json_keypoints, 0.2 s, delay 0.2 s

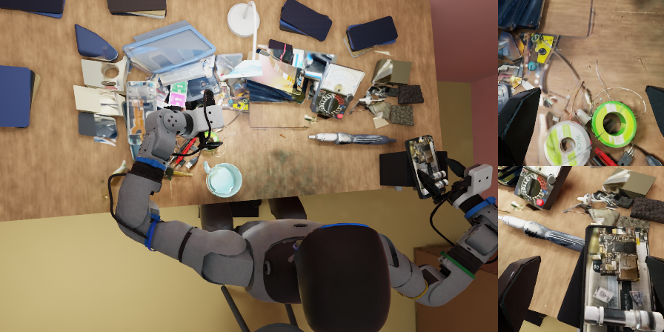R 161 -387 193, 75 25 -62, 31 -95 -2, 81. L 274 129 83, 9 -72 -69, -99 -13 1, 81. Camera 149 199 858, 3 -19 -98, -2 -98 19
{"right": {"points": [71.3, -417.8, 266.5, 145.3, -339.2, 193.6, 176.4, -435.6, 191.7]}, "left": {"points": [264.0, 215.2, 165.4, 224.5, 122.3, 83.4, 324.3, 135.1, 82.5]}}

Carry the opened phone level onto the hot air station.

{"right": {"points": [72.5, -416.4, 269.7, 146.9, -336.2, 198.8, 180.1, -432.5, 197.9]}, "left": {"points": [263.8, 215.1, 165.3, 223.7, 122.1, 83.2, 324.7, 135.1, 82.3]}}
